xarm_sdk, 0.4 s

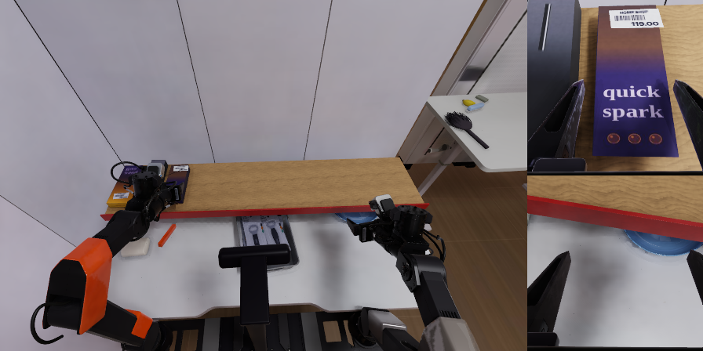R 245 -321 205, 81 12 -57, 15 -99 1, 92. L 409 281 199, 86 -2 -51, -3 -100 0, 72. Camera -106 -14 840, 64 -2 -77, -5 -100 -1
right.set_servo_cartesian([245.0, -320.6, 205.1, 179.5, -55.4, 9.3])
right.set_gripper_position(841)
left.set_servo_cartesian([409.2, 281.3, 199.5, -179.7, -59.2, -2.0])
left.set_gripper_position(661)

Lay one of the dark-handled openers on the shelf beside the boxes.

right.set_servo_cartesian([245.0, -320.6, 205.0, 179.6, -55.4, 9.1])
right.set_gripper_position(850)
left.set_servo_cartesian([406.5, 280.3, 215.7, -179.8, -60.1, -2.1])
left.set_gripper_position(671)
